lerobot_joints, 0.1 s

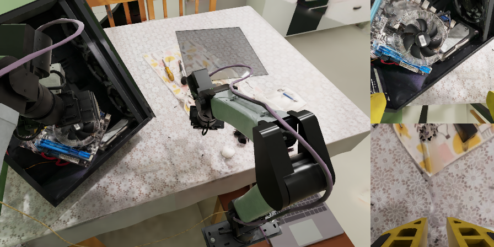R joints 4 81 53 -37 10 23, 321 -211 106, 42 -15 -89, -36 -93 -1, 17. L joints -16 77 98 -82 -7 -15, 276 145 315, 49 -2 -87, 0 -100 2, 94. Camera -124 -5 719, 59 -18 -78, -30 -95 -1
{"right_j1.pos": 4.4, "right_j2.pos": 80.9, "right_j3.pos": 52.8, "right_j4.pos": -37.5, "right_j5.pos": 10.2, "right_j6.pos": 23.1, "right_grip.pos": 18, "left_j1.pos": -16.3, "left_j2.pos": 76.8, "left_j3.pos": 98.0, "left_j4.pos": -82.4, "left_j5.pos": -6.9, "left_j6.pos": -14.6, "left_grip.pos": 100}

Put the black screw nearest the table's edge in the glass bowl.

{"right_j1.pos": 13.2, "right_j2.pos": 74.0, "right_j3.pos": 42.5, "right_j4.pos": -39.3, "right_j5.pos": 15.1, "right_j6.pos": 35.6, "right_grip.pos": 20, "left_j1.pos": -16.3, "left_j2.pos": 76.8, "left_j3.pos": 98.0, "left_j4.pos": -82.4, "left_j5.pos": -6.9, "left_j6.pos": -14.6, "left_grip.pos": 100}
